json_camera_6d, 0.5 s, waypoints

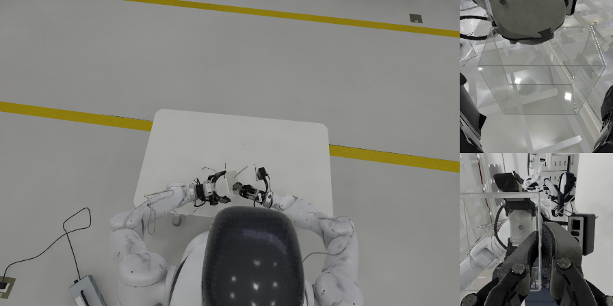R 22 153 1255, -92 -35 14, -2 43 90, 2. L -2 143 1216, 98 -19 -4, -15 -89 42, 119. Camera 1359, 2 -42 -91
{"right": {"position": [0.022, 0.153, 1.255], "rotation": [0.381, -0.832, 0.403, -0.025, 0.426, 0.904], "gripper": 0.002}, "left": {"position": [-0.002, 0.143, 1.216], "rotation": [0.111, 0.408, 0.906, -0.154, -0.894, 0.422], "gripper": 0.119}}

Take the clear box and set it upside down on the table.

{"right": {"position": [0.022, 0.153, 1.255], "rotation": [0.382, -0.832, 0.402, -0.026, 0.426, 0.905], "gripper": 0.000}, "left": {"position": [0.006, 0.139, 1.217], "rotation": [0.114, 0.401, 0.909, -0.162, -0.895, 0.415], "gripper": 0.085}}
